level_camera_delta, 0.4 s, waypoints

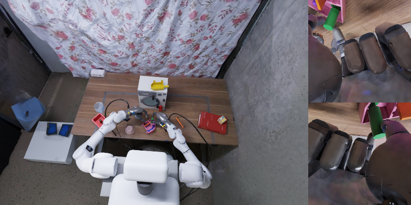R 14 1322 620, -51 85 13, -12 8 -99, 18, tips -59 -148 230, -61 -178 229, -25 -141 141, -5 -144 132, 11 -151 128. L -48 1282 605, 47 83 -32, 22 24 95, 29, tips -70 144 216, -71 185 220, -35 149 125, -21 153 116, -2 162 108. Camera 1383, 2 86 52, 100 -2 0

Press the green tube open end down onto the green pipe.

R500518500500500500482t500500500 L500500500500500500503t500501500i500499500m500500500
